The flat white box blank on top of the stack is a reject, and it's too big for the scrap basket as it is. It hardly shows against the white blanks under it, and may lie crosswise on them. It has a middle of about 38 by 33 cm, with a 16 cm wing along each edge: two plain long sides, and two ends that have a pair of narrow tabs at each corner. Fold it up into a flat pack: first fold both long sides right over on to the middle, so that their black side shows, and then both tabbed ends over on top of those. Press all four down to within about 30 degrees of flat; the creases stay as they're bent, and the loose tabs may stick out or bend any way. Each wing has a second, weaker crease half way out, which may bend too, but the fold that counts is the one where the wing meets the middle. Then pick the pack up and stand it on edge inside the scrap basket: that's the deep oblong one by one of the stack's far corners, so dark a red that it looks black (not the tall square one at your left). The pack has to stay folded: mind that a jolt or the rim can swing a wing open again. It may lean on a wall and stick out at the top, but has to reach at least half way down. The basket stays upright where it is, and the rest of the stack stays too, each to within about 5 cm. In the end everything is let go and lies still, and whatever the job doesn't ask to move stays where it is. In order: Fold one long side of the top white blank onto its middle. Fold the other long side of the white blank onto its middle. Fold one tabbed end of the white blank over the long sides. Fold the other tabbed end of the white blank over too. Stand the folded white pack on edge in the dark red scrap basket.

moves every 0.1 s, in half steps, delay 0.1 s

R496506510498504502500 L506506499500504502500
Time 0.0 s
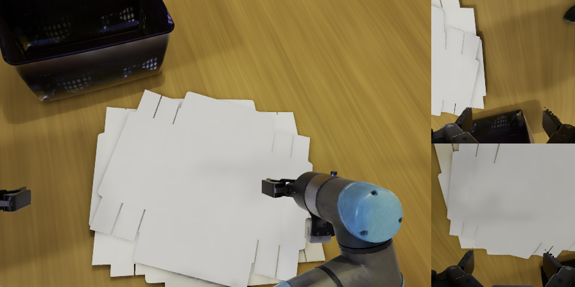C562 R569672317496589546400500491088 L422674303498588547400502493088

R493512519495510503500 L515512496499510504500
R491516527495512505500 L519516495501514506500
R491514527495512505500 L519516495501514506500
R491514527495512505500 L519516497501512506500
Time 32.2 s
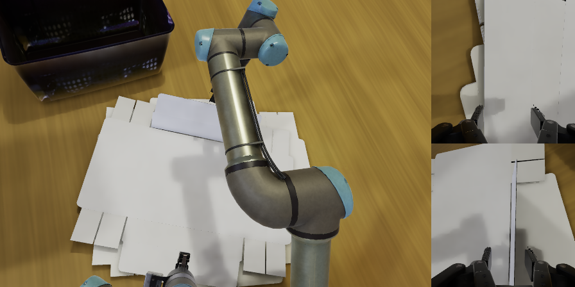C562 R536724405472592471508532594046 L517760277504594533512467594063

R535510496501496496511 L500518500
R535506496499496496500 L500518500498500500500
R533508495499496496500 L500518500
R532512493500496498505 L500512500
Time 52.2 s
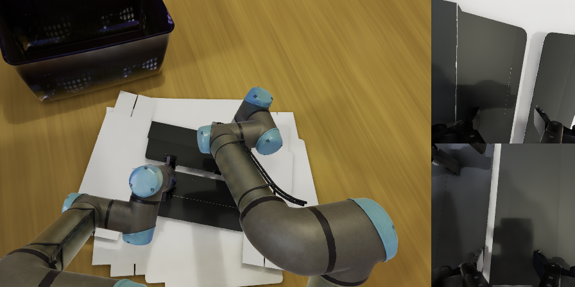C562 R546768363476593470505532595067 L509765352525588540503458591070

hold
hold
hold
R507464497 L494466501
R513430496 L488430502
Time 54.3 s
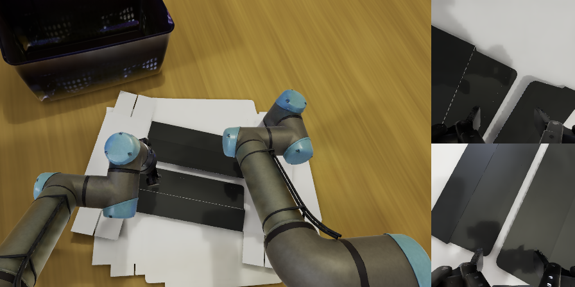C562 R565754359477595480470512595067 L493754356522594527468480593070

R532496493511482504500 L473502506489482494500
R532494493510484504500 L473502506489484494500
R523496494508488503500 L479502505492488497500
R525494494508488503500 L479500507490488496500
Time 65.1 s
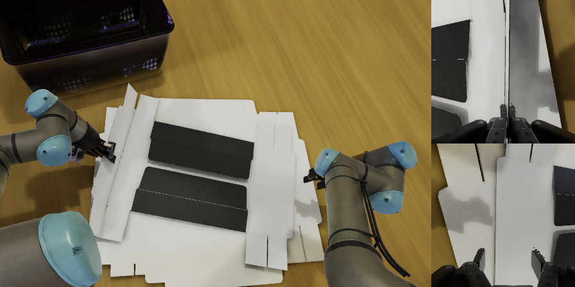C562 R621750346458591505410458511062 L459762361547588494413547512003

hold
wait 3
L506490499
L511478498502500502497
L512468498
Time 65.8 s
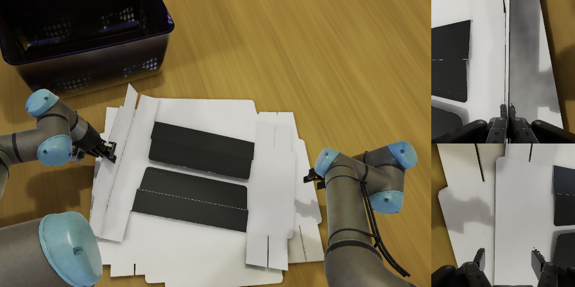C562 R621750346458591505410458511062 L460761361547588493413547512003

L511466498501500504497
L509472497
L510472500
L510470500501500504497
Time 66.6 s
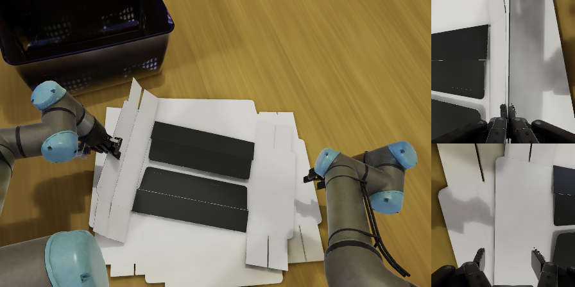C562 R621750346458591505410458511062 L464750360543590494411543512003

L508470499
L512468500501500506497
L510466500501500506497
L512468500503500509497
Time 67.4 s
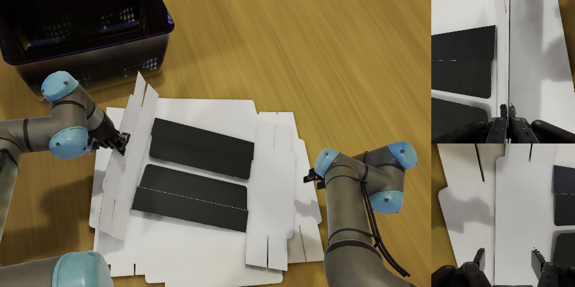C562 R621750346458591505410458511062 L468740360536593495408536513003

L511468498
L510468500501500504497
L510468500
L510466500
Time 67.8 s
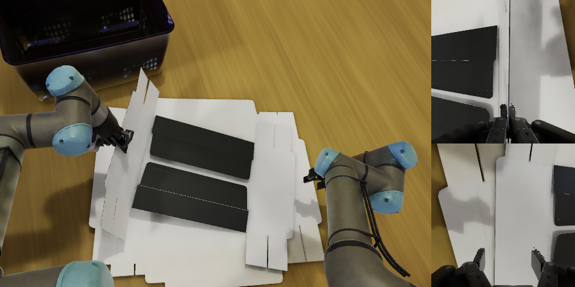C562 R621750346458591505410458511062 L470736360534594495407534513003

L511466498
L511466498502500502497
L511466498
L508466499
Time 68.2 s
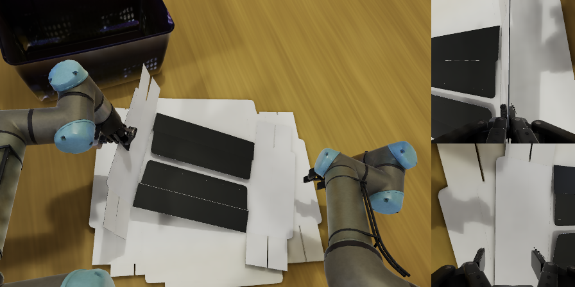C562 R621750346458591505410458511062 L473729359533594495407533513003

L510466500500500502497
L510466500
L510468500501500504497
L508468499
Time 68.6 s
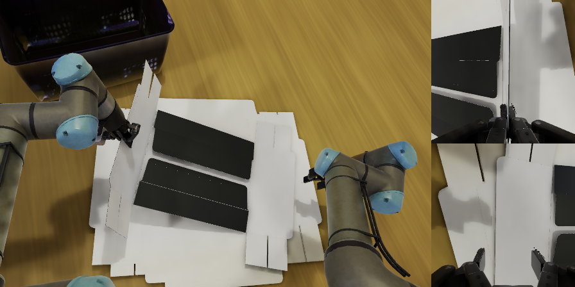C562 R621750346458591505410458511062 L475724359532595495406532513003

L511466498
L511464498
L511464498
L506472499
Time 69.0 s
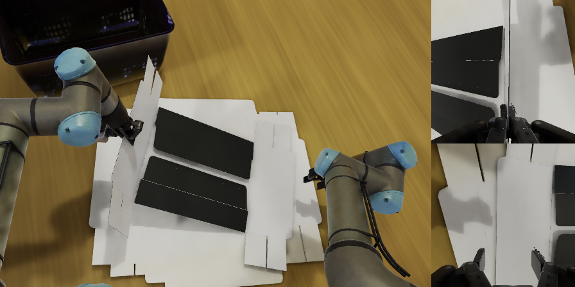C562 R621750346458591505410458511062 L477718359531595496406531513003

L506472499
L508470499
L510464500
L510466500
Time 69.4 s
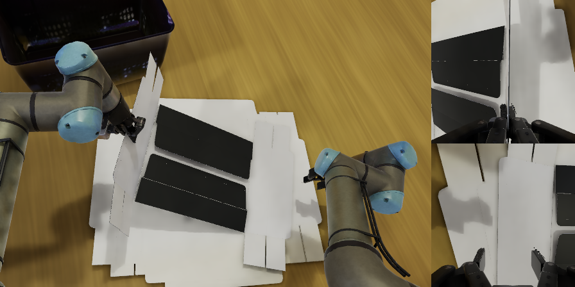C562 R621750346458591505410458511062 L478714358531595496406531513003

L508476499
L508478499
L506476499
L502490500
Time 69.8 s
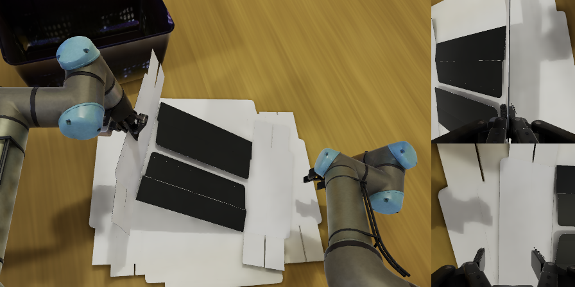C562 R621750346458591505410458511062 L480710358531595496406531513003

L494510501
L492524501
R498502500 L489528502
R496504499 L491530503
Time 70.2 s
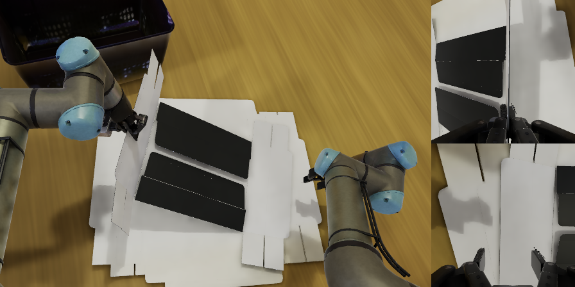C562 R621750346458591505410458511062 L479712358531595496406531513003

R494506499 L489532502
R494504499 L490532500
R494504499 L488530502
R486510498500500502500 L489528502
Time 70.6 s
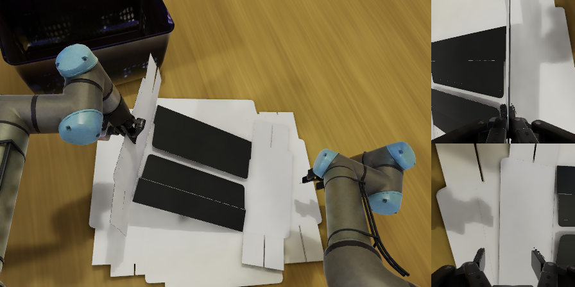C562 R620750346458591505410458511062 L477718359531595496406531513003

R478516496499500504500 L491526503
R472520495501500506500 L494526501
R472522495501502506500 L492528501
R472524495501502506500 L492528501
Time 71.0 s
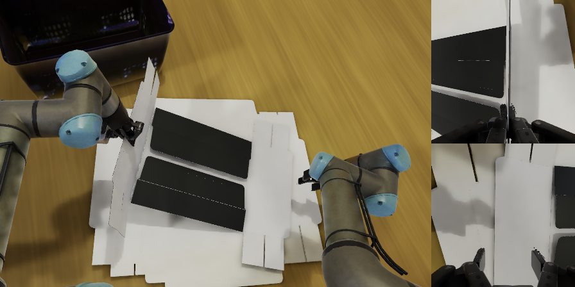C562 R616753345456590506411456511062 L476722359531595496406531513003

R474524498 L492528501
R482518499499502504500 L494518501
R490510498 L494522501
R498504498 L494526501
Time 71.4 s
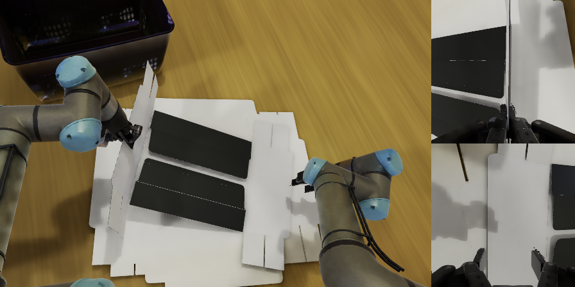C562 R612756345454588507412453512062 L475726359531595496406531513003

L494534501
L494530501
L494530501
L494518501
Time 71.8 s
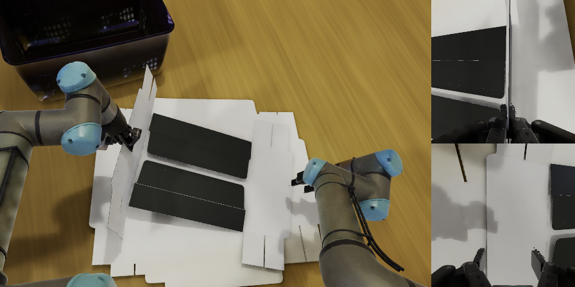C562 R612756345453588507413453512062 L474732359531595496406531513003

L496518501
L496518499
L496522499
L496520499
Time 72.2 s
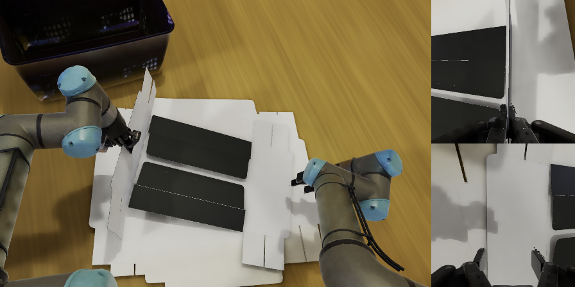C562 R612756345453588507413453513062 L474736359531595496406531513003

L496518501
L498516502
L498514502
L498512500
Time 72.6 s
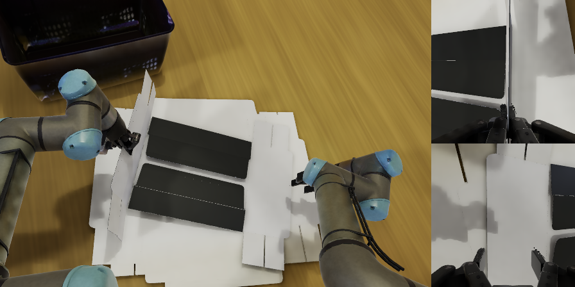C562 R612756345453588507413453513062 L474739359531595496406531513003

L498512500
L498512500
L496512501
L496510499
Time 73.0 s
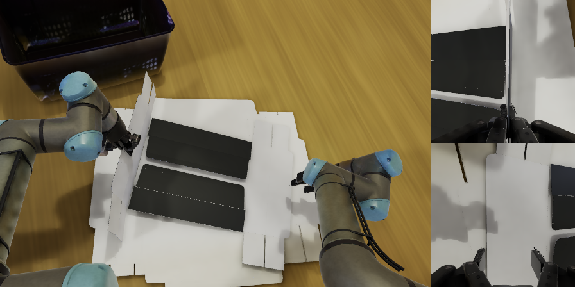C562 R612756345453588507413453513062 L474740359531595496406531513003

L496508499
L498506500
L498506502
L498506502
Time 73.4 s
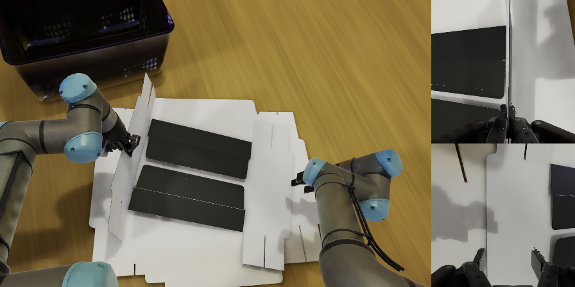C562 R612756345453588507413453513062 L474742359531595496406531513003

L498508500
L498506500
L498506500
L498506502
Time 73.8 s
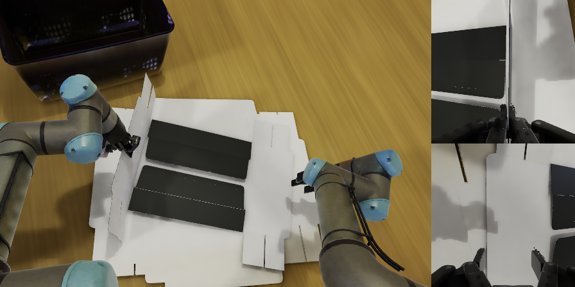C562 R612756345453588507413453513062 L474743359531595496406531513003

L498508502
L498508500
L498506500
L498506500
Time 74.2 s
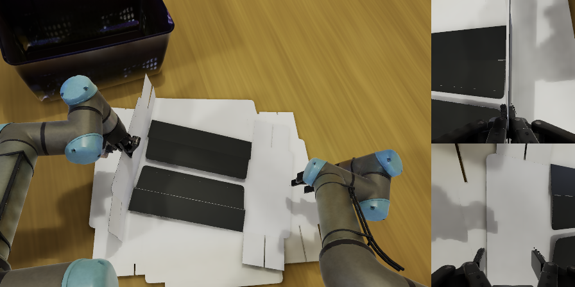C562 R612756345453588507413453513062 L474744359531595496406531513003

L498504502
L498502500
hold
hold
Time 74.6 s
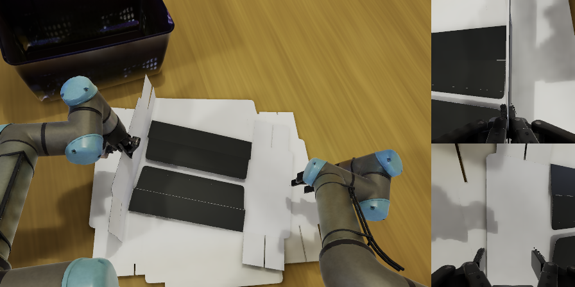C562 R612756345453588507413453513062 L473744359531595496406531513003

hold
R508500499 L489508502501500496497
R519502497500500498500 L481516503499500494497
R525502498 L477522504497500491497
R525502498499500496500 L477524502497500491497
R518500499 L484520501499500494497
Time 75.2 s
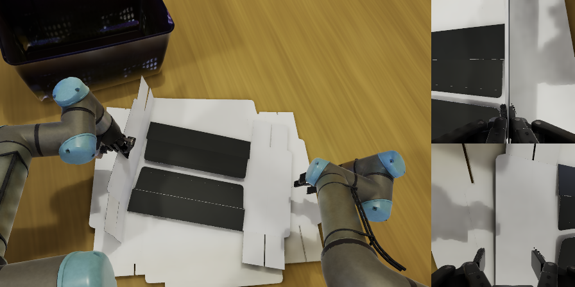C562 R616757344454589506412454513062 L469747360535594496407535513003

R500500500500500500500 L500500500500500500497
R500500500500500500500
L512490498
R504498501 L510492500
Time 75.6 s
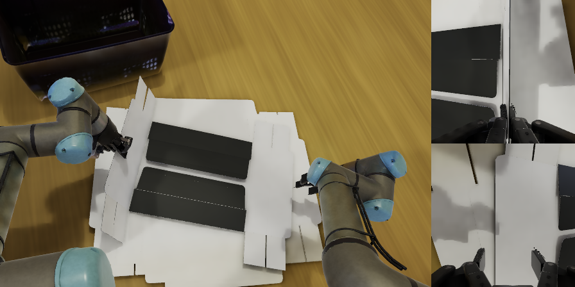C562 R616757344455589506412454513062 L469747360535593496407536513003

L508492499
L502496500
hold
hold
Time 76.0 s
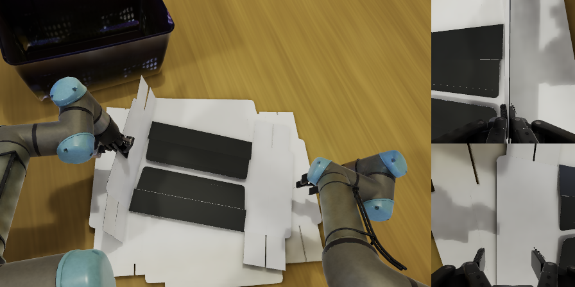C562 R617757344455589506412455513062 L470746360535594496407535513003

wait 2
R508500499 L488502500498500498497
R516500499 L477506502499500494497
R523502498500500498500 L467508503499500492497
R517504497 L477510502499500494497
R517504497 L478514500497500493497
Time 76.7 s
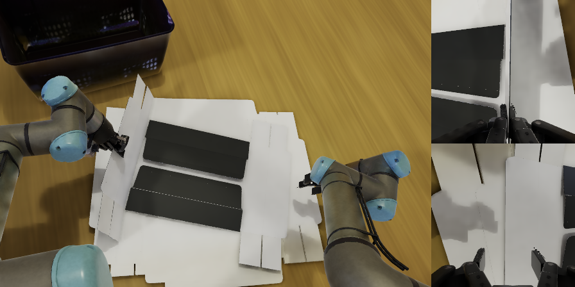C562 R620757344456590506411455513062 L466746360538592495409539513003

R519504497498500498500 L477518502497500491497
R521504495 L471520503498500489497
R519504495499500496500 L475518502497500491497
R523504496 L490522500497500491497
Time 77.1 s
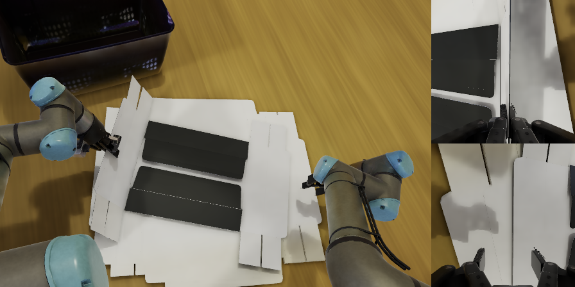C562 R623757343457590506411456513062 L462749361543590494411543512003

R527504496 L504528499499500492497
R527504496500498498500 L511530498499500494497
R519504495 L517524495
R517504497 L525516496
